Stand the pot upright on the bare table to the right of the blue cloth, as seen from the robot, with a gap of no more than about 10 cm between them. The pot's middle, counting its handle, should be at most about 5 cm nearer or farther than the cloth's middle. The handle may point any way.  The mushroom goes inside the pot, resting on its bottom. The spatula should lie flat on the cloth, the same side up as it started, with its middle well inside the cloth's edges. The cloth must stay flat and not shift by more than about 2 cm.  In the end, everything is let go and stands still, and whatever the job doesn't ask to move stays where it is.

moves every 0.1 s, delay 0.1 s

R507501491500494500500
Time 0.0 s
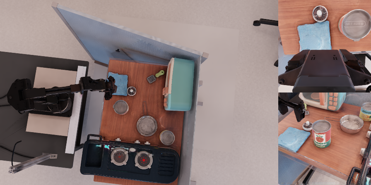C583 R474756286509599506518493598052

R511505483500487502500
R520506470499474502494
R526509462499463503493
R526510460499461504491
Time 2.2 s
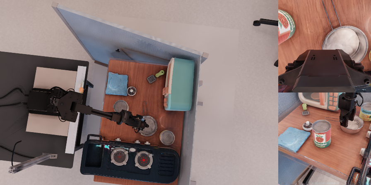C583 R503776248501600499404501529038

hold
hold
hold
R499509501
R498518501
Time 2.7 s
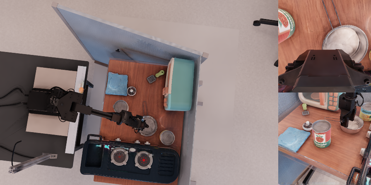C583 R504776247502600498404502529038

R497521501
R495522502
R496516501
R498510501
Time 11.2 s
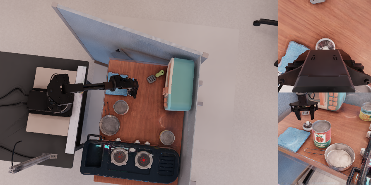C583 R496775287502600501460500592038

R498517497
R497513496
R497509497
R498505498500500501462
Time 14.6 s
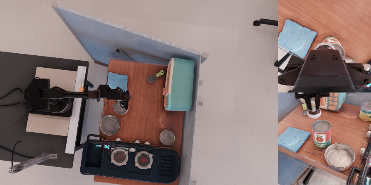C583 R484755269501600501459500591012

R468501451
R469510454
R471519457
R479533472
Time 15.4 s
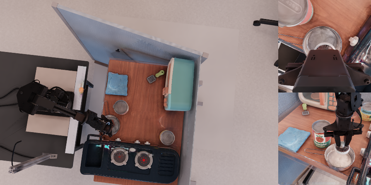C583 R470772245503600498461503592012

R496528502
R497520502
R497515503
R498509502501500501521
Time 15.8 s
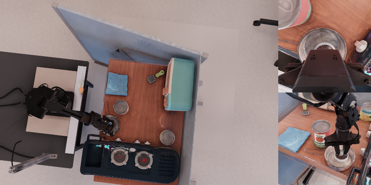C583 R470779245502600498460502592012

R497506502501500501521
R498504502501500500516
R498504502
R497504502
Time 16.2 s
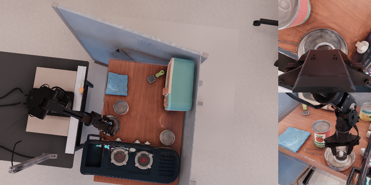C583 R470779245502600498460502592032

R497504502
R498503501
R499502501
hold
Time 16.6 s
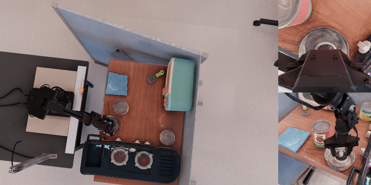C583 R469780245501600499460502592032

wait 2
R500490500
R500480501
R506461504
R512445508
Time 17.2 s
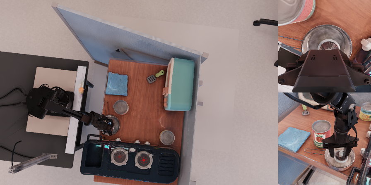C583 R467775246497600501460497592032

R529454523498500495500
R541470538498499494500
R545485547500497494500
R546494549501497494500
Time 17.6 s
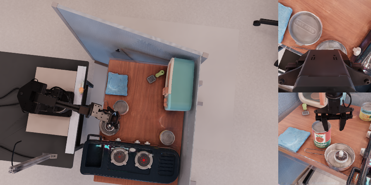C583 R481761258506600500462503592032

R545500550502498495505
R546499550502499494505
R546499551502499493505
R546499551502499493500
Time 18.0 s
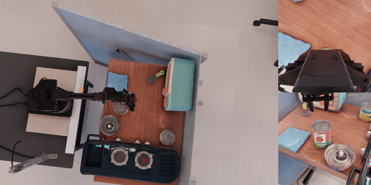C583 R499761277513599503462502592037

R545504550502499493500
R544509550502499494500
R539521545502499495500
R535530541501498495500
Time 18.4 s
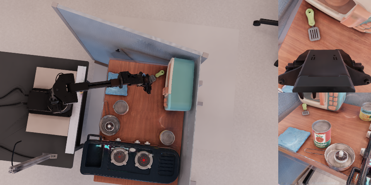C583 R517764296522597507462502592038

R526532531
R520530525
R514519517
R510512511
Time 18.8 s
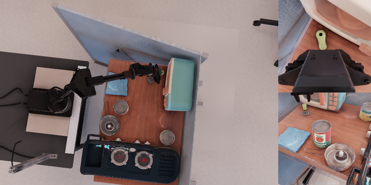C583 R525776306522597509462501592038

R506504506
R503499504
R502498503
R502496503
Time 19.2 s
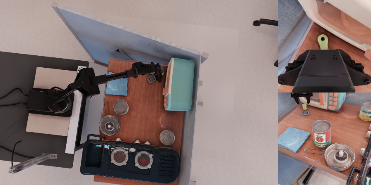C583 R526778307522597509462501592038

R502497503
R502497502
R501498502
hold
hold
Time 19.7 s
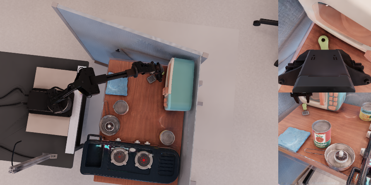C583 R527777308524597508461501592038

hold
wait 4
R502509500
R504518502
R504522502
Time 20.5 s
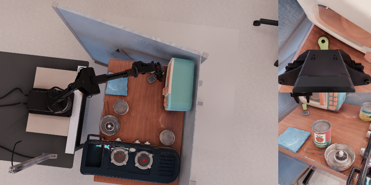C583 R528780308524597508461502592038

R504523502
R504515502
R503510501
R501505501500501500462
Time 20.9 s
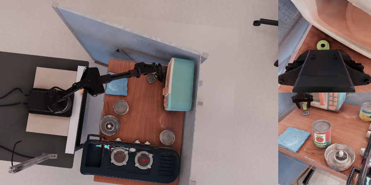C583 R529787308523597508461502592038

R501501501500501500462
R500500500500500500476
R500500500500500500480
R500500500500500500480
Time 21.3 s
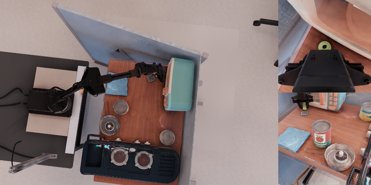C583 R530787309524597508462502593021

R500500500500500500480
R497489499
R495476499
R494473498
R494468498
R496481499
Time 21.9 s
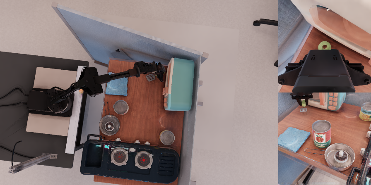C583 R529779308525597508462502593021

R497493499
R498498500
R497499499
R498498499
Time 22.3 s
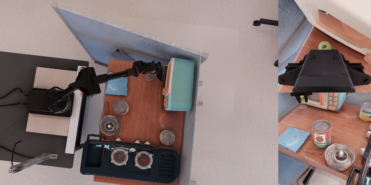C583 R528777308524597508462502593021

R498499500
R499499500
R499499499
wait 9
R490500497
R479500496
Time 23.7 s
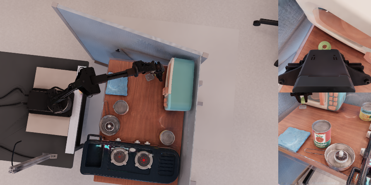C583 R525778307522597507462502593021

R463499492
R450499490
R445499488
R445499488
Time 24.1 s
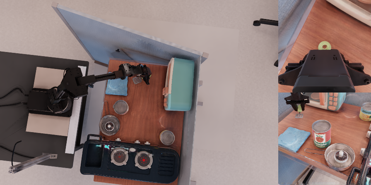C583 R507779303522597507463502593021

R449499489
R454499490
R462503492
R467508493
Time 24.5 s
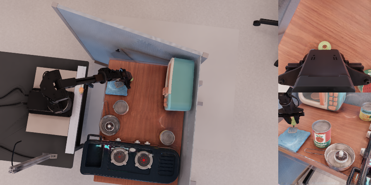C583 R487779299522597507463502593021

R481513497
R491517498
R497515500
R499511500
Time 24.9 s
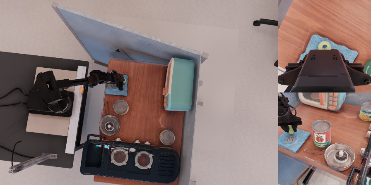C583 R482783298525597508463502593021

R500508500500499500517
R500505500500500500517
R500503500500500501514
R501502500
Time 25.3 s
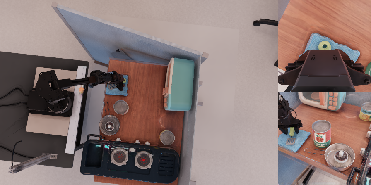C583 R482784298525597508463502593036

R500503500
R500503500
hold
hold
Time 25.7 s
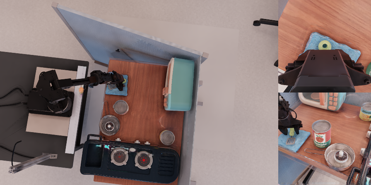C583 R482785298524597508463502593037

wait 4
R500492500
R501485500
R499469500
R499455500
R498452499502500496515
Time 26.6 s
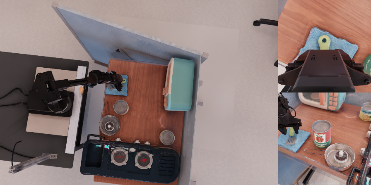C583 R480777297520598506463502593037

R492459497501499497515
R491472497501499498509
R493482499
R496490500
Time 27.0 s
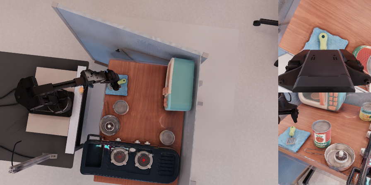C583 R478766296524597507463502593051

R498495500
R499497501
R499497501
R499497501
R498498501
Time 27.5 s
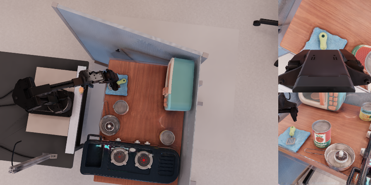C583 R477765296524597507463502593051

hold
hold
hold
hold
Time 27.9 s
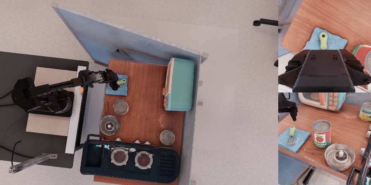C583 R477764296524597508463502593051

hold
hold
hold
hold
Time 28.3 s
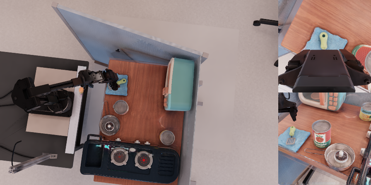C583 R477764296524597508462502593051

hold
hold
hold
hold
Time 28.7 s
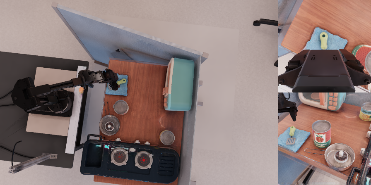C583 R477764296524597508462502593051

hold
hold
hold
hold
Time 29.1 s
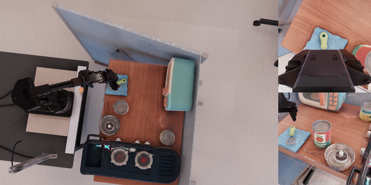C583 R477764296524597508462502593051

done
